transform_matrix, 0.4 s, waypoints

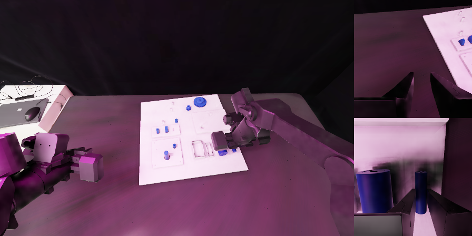R 443 -196 26, 13 1 -99, 13 -99 0, 11. L 369 273 161, 76 -11 -64, -15 -99 0, 20. Camera 185 7 548, 60 1 -80, -1 -100 -3
right matrix: 0.983 0.126 0.133 0.443 0.126 -0.992 0.013 -0.196 0.134 0.004 -0.991 0.026; gripper: 0.011
left matrix: 0.636 -0.151 0.757 0.369 -0.099 -0.988 -0.114 0.273 0.765 -0.003 -0.644 0.161; gripper: 0.020

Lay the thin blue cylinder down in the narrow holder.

right matrix: 0.983 0.126 0.135 0.441 0.126 -0.992 0.013 -0.166 0.136 0.004 -0.991 0.069; gripper: 0.003
left matrix: 0.636 -0.151 0.757 0.369 -0.099 -0.989 -0.114 0.273 0.766 -0.002 -0.643 0.161; gripper: 0.021
